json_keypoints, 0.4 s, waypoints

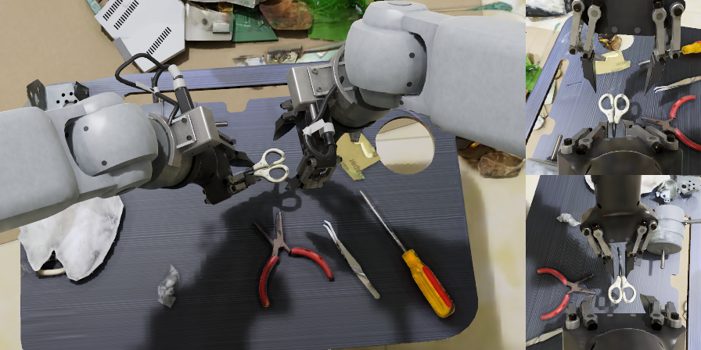R 467 -55 96, -6 35 -94, 99 15 -1, 64. L 466 -16 60, 12 -49 -87, -97 -23 0, 19. Camera 161 -4 1137, 27 -2 -96, -8 -100 0
{"right": {"points": [474.3, -97.0, 207.9, 425.8, -61.6, 95.8, 508.9, -49.1, 95.3]}, "left": {"points": [452.1, 42.7, 164.2, 447.1, -20.2, 60.3, 484.7, -11.3, 60.2]}}

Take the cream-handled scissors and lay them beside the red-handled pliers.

{"right": {"points": [478.2, -126.5, 258.6, 431.5, -91.1, 145.9, 514.3, -79.4, 146.2]}, "left": {"points": [452.2, 42.7, 164.2, 456.2, -18.0, 60.3, 475.7, -13.4, 60.3]}}
